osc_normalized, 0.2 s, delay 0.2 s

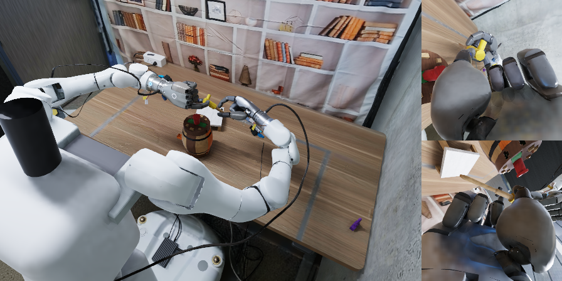R 540 -83 231, -29 82 -49, -92 -39 -11, 29, tips -61 -144 231, -58 -183 231, -28 -136 138, -7 -141 132, 7 -152 120. L 515 -29 278, 79 -54 -30, -38 -81 45, 19, tips -62 152 219, -63 182 219, -32 148 125, -15 158 120, 5 162 111. Camera -231 -439 965, 60 31 -73, 46 -89 0

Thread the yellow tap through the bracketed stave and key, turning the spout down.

[-0.036, 0.035, 0.072, -0.053, 0.050, 0.020, 0.34, 0.000, 0.000, 0.000, 0.000, 0.000, 0.000, 0.000, 0.000, 0.000, 0.000, 0.000, 0.000, 0.000, 0.000, 0.000, -0.004, 0.173, 0.014, -0.052, 0.056, 0.102, 1.00, 0.000, 0.000, 0.000, 0.000, 0.000, 0.000, 0.000, 0.000, 0.000, 0.000, 0.000, 0.000, 0.000, 0.000, 0.000]
